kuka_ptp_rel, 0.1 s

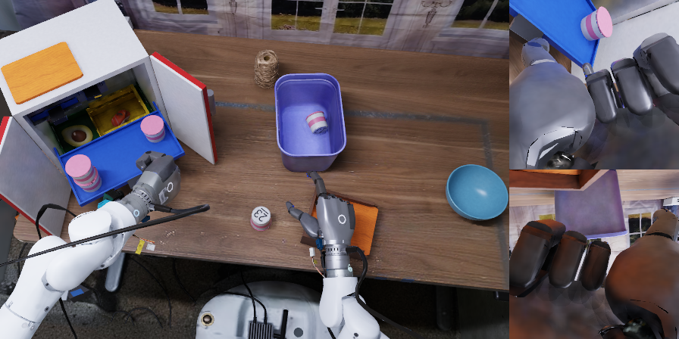R joints -61 -36 -53 -116 -36 -36 -42, 471 -8 112, 65 50 -57, -76 49 -43, 75, tips -67 -120 237, -65 -208 237, -22 -139 132, -6 -145 127, 10 -152 120. L joints 96 56 -33 -139 95 -34 -14, 448 340 201, 60 59 -54, 73 -68 8, 56, tips -58 136 223, -59 203 224, -24 151 121, -4 154 117, 18 153 117. Camera 25 59 1118, 44 5 -90, 11 -99 0

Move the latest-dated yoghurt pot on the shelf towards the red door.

R: GRIP(77.3)
L: PTP_REL {A1 -3.90, A2 2.61, A3 3.30, A4 2.35, A5 -1.30, A6 0.78, A7 -0.51}
L: GRIP(63.6)
L: SET_thumb({thumb_x -0.4, thumb_y -1.0, thumb_z 0.0})
L: SET_index({index_x -0.5, index_y 1.2, index_z -0.1})
